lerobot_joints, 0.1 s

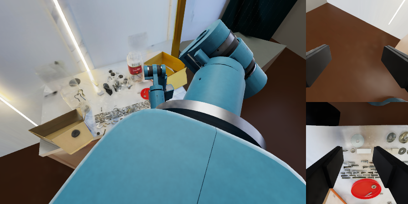R joints 124 -109 138 108 -41 -114 -14, 226 -553 66, 1 0 -100, 68 73 0, 42. L joints -79 -88 105 -102 18 45 -21, 527 426 45, 74 2 -67, 0 -100 -3, 72. Torso joints 343. Base. Head -63 54. Camera 27 -56 841, 26 -52 -81, -89 -45 0
{"right_j1.pos": 124.2, "right_j2.pos": -109.0, "right_j3.pos": 137.7, "right_j4.pos": 108.5, "right_j5.pos": -40.6, "right_j6.pos": -114.1, "right_j7.pos": -14.4, "right_grip.pos": 58, "left_j1.pos": -79.2, "left_j2.pos": -88.2, "left_j3.pos": 105.1, "left_j4.pos": -101.9, "left_j5.pos": 18.2, "left_j6.pos": 45.3, "left_j7.pos": -21.3, "left_grip.pos": 100, "t1.pos": 343.1, "forward.pos": 0.0, "left.pos": 0.0, "turn_left.pos": 0.0, "pan.pos": -62.9, "tilt.pos": 54.4}

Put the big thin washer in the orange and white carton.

{"right_j1.pos": 122.4, "right_j2.pos": -109.3, "right_j3.pos": 138.0, "right_j4.pos": 106.4, "right_j5.pos": -38.2, "right_j6.pos": -112.0, "right_j7.pos": -11.7, "right_grip.pos": 56, "left_j1.pos": -79.2, "left_j2.pos": -88.2, "left_j3.pos": 105.1, "left_j4.pos": -101.9, "left_j5.pos": 18.2, "left_j6.pos": 45.3, "left_j7.pos": -21.3, "left_grip.pos": 100, "t1.pos": 343.1, "forward.pos": 0.0, "left.pos": 0.0, "turn_left.pos": 0.0, "pan.pos": -62.9, "tilt.pos": 54.3}
